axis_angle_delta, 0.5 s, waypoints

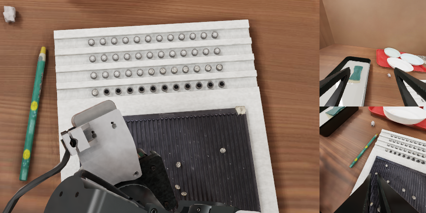R 167 30 56, 60 34 -72, 48 -88 -2, 14. L 243 265 178, 100 5 -9, 6 -99 11, 95. Camera 4 8 730, 33 -7 -94, 1 -100 7

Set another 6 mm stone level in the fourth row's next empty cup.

right position: 1.1 0.1 -1.8; rotation: -0.95 0.25 -0.20 0.9; gripper: 1.5
left position: 0.0 0.0 0.0; rotation: 0.25 -0.97 0.01 0.1
